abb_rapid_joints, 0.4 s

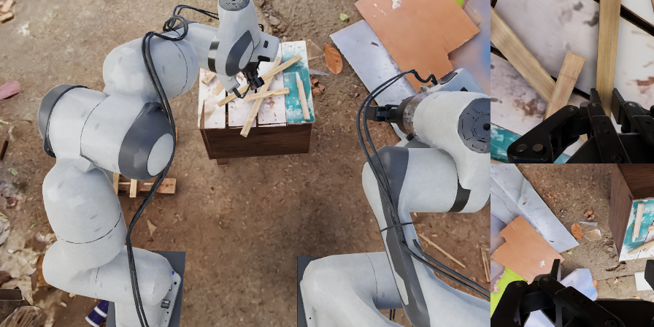R joints 6 -66 -15 -160 -16 124 1, 345 -320 639, 48 -1 -88, 1 100 0, 88. L joints -8 24 -16 -112 -2 137 34, 564 -13 358, -3 -12 -99, 84 53 -9, 17. Camera -37 -22 1402, 32 2 -95, 4 -100 -1
T_ROB_R: MoveAbsJ [6.3,-65.6,-15.3,-159.9,-15.7,124.0,1.2], vmax, fine, tool0;
T_ROB_R: g_MoveTo 87.6;
T_ROB_L: MoveAbsJ [-8.4,24.5,-16.4,-111.7,-1.7,136.6,34.2], vmax, fine, tool0;
T_ROB_L: g_MoveTo 16.8;

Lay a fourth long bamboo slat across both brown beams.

T_ROB_R: g_MoveTo 87.2;
T_ROB_L: MoveAbsJ [-7.7,19.4,-16.8,-110.6,-3.2,130.7,34.2], vmax, fine, tool0;
T_ROB_L: g_MoveTo 0.0;
